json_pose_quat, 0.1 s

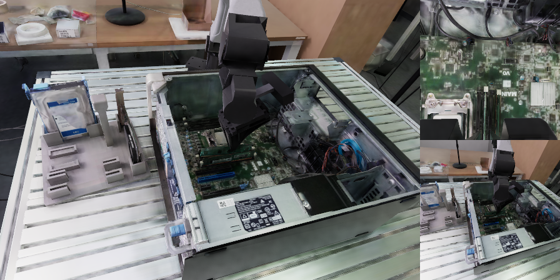R 373 148 67, -13 34 -93, 81 58 10, 13. Camera 799 167 512, -68 -12 -72, -29 95 12
{"arm": {"position": [0.373, 0.148, 0.067], "rotation": [0.138, -0.439, -0.879, -0.125], "gripper": 0.013}}

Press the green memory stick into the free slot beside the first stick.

{"arm": {"position": [0.376, 0.141, 0.076], "rotation": [0.125, -0.445, -0.879, -0.114]}}
